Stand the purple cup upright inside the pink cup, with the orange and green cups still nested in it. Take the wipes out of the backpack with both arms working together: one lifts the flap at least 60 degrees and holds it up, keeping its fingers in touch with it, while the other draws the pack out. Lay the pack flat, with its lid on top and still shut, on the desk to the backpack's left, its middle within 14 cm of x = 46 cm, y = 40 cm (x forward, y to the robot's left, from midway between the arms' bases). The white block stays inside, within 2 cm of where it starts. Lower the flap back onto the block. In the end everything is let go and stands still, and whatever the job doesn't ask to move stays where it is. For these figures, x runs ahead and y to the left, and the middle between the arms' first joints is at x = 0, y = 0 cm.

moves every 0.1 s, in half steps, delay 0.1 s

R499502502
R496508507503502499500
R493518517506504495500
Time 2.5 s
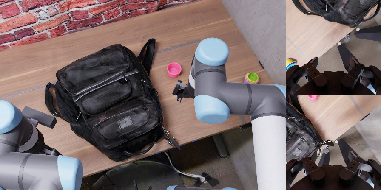C563 R540710347501600499593499464085 L424711306501600499593498463085

R485530527508508494500
R479544535513512491500
R469556545518516491500
R459566550522520490500
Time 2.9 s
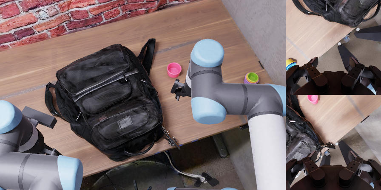C563 R539713350503600503592498461085 L424711306501600499593498463085

R448574553526522489500
R437582554532526491500
R426586550536528492500
R417590544541530496500
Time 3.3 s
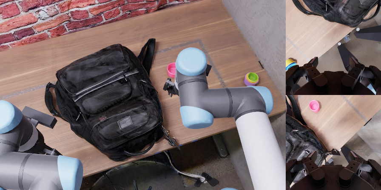C563 R533721357508599513588499453085 L424711306501600499593498463085

R408592534544532501500
R401590522546534506500
R395586507549534511500
R393582494549536517500
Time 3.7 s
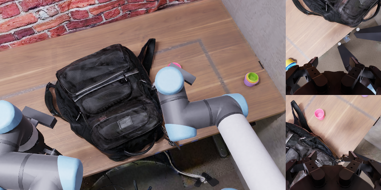C563 R523731362512595530581508443085 L424711306501600499593498463085

R394576478549534524500
R396570464550534528500
R403562449548532534500
R411554437545532537500
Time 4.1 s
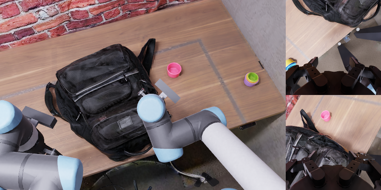C563 R510740361509587548571528435085 L424711306501600499593498463085

R420544427543530543500
R431536420539528543500
R442528417534524544500
R453522416531522543500
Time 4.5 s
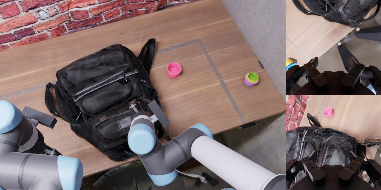C563 R499745354503578563556551435085 L424711306501600499593498463085

R464518420527518542500
R472512427522516538500
R482510436518512535500
R487506446515510528500
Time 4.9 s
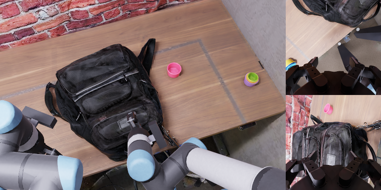C563 R494746345495569572540567438085 L424711306501600499593498463085

R493506460509506519500
R498506472505504512500
R501506484502502507500
R501506490
